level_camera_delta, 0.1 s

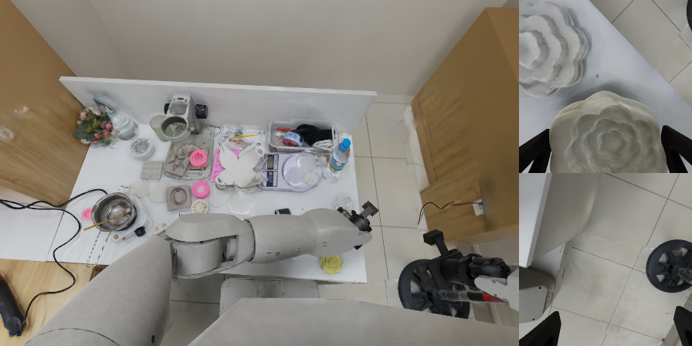R 498 801 45, -5 99 15, 94 0 33, 89. L 307 894 179, 22 96 20, 66 1 -75, 84. Base. Head 0 66. Camera 935, 0 92 40, 100 -1 0

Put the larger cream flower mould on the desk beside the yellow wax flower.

R507500499499503500501 L497509496499501501460 B500500500 E500500
